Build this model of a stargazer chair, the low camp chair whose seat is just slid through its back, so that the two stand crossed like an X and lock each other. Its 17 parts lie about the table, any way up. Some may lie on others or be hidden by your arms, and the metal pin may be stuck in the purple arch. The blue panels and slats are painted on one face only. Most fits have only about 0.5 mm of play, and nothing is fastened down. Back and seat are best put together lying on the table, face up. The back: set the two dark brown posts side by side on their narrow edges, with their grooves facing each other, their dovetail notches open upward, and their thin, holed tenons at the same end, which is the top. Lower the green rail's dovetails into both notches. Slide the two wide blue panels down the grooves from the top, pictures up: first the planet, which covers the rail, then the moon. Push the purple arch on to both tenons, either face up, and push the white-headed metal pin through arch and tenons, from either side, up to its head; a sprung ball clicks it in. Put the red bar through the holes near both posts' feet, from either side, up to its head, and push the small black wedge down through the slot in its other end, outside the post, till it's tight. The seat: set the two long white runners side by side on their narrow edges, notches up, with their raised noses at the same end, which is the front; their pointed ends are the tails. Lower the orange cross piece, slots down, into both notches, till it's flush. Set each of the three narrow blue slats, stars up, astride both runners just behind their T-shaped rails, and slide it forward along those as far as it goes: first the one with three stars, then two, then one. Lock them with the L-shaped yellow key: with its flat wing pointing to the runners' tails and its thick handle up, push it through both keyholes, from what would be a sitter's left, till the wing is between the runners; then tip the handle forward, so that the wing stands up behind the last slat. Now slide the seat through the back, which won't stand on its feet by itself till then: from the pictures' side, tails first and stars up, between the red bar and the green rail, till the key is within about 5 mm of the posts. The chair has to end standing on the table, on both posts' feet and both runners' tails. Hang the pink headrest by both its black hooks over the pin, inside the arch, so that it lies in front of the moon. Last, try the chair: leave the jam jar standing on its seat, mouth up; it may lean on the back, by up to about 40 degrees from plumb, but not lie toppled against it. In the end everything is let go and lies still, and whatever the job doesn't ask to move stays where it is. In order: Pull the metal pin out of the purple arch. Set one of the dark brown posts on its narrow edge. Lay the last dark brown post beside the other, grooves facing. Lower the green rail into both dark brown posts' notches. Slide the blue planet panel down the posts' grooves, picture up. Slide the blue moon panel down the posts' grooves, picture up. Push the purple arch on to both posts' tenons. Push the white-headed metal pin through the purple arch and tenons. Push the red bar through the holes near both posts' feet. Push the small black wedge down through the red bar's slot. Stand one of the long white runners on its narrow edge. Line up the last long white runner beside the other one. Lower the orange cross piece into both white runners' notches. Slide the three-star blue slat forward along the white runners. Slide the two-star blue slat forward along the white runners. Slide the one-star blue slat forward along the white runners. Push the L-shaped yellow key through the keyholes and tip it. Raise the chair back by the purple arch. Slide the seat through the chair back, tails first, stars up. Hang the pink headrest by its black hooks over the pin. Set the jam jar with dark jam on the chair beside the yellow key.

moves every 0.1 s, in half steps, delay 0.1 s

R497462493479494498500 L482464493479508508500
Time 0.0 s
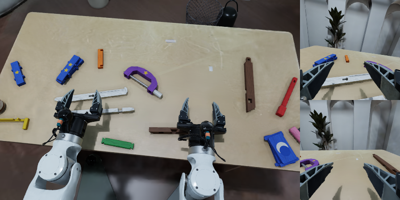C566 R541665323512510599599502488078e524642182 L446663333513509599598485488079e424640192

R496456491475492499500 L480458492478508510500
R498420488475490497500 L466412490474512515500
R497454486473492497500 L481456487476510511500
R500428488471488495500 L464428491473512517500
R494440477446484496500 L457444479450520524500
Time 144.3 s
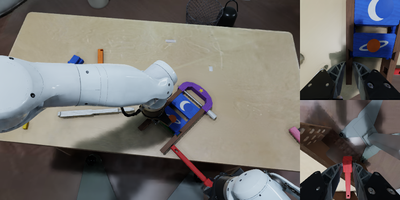C566 R543682259484598515426498432021e596577196 L501683313499600501571501430016e439578286

R500498508 L506502491
R498498509 L506502491
R498498509 L506502491
R498498509 L506502491
R498498511 L506502491
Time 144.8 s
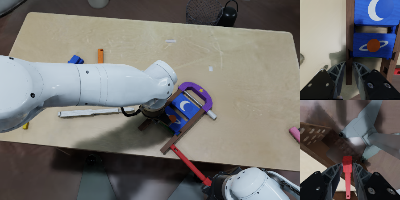C566 R543682260485598514426498433021e596577198 L501683313499600501571501430016e439578286

R492498514 L506502491
R489496518 L506502491
R500500500500500500490 L506502491
R500500500 L508502490
L508502490
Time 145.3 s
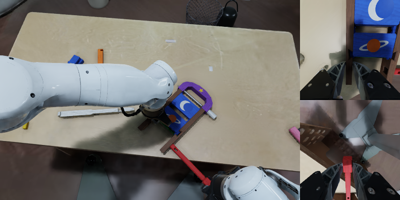C566 R543683260485598514426498433021e596577199 L500683313499600501571501430016e439578286

L508502490
L508502490
R504500497 L508502490
R507500493 L508502490
R507500493 L506502491
R506500491 L506502491
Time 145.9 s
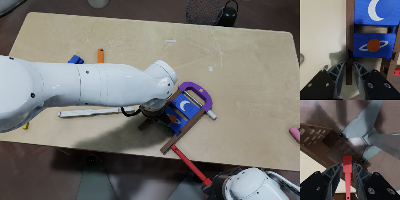C566 R544683259485598514426498433021e596577197 L501683313499600501571501430016e439578286

R508500490 L506502491
R505500493 L506502491
L506502491
L506502491
L506502491
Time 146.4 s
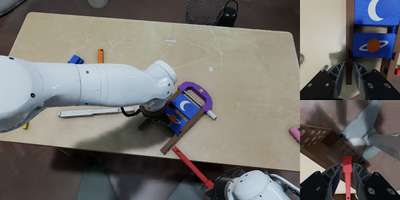C566 R544683258485598514426498433021e596577196 L501683313499600501571501430016e439578286

L506502491
L506502491
L506502491
L506502491
L506502491
R498500502497500496490 L506502491
R497498507495500495490 L506502491
R496496509 L506502491
R501498508 L506502491
R503500504 L506502491
R503500504 L506502491
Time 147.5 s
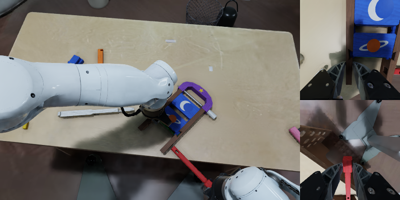C566 R544683259487599511426498433021e596577198 L501683313499600501571501430016e439578286

L506502491
L506502491
L506502491
L506502491
L506502491
L506502491
R498498502 L506502491
R496498503 L506502491
R496498503 L506502491
R496498503 L506502491
R497500505 L506502491
R497500505 L506502491
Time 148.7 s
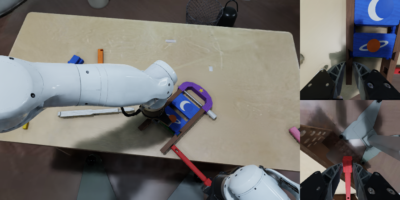C566 R543682259487599511426498433021e596577199 L501683313499600501571501430016e439578286

R497500505 L506502491
R496500503 L506502491
R496500503 L506502491
R496500503 L506502491
R495500505 L506502491
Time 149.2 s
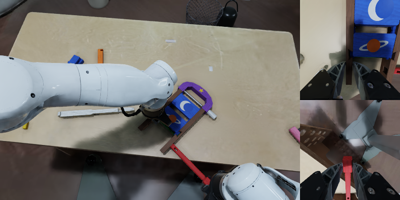C566 R543682260488599511426498433021e596577201 L501683313499600501571501430016e439578286

R495498507 L506502491
R492498512 L506502491
R486498515 L506502491
R486496515e499494525 L506502491
R492500510e498492523 L506502491
